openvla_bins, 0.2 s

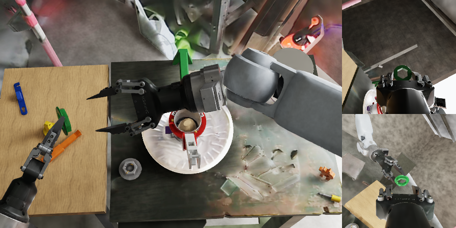R -140 1 776, -96 20 18, -24 -95 -21, 60. L -211 18 785, 41 -87 28, 30 -15 -94, 58. Camera 959, 0 -44 -90

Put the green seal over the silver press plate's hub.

125 128 129 126 126 128 151 128 128 128 128 128 128 41
